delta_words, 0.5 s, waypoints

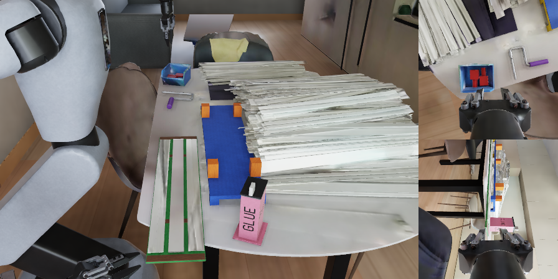R -146 582 540, 81 4 59, 2 -100 5, 34. L -168 406 1601, 4 100 -1, -21 0 -98, 43. Camera 604, 0 48 88, 100 -1 0

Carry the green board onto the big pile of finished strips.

R down 16 away 2 tipaway 3 cw 1 tipright 1 close 1 L right 0 tipaway 0 close 1
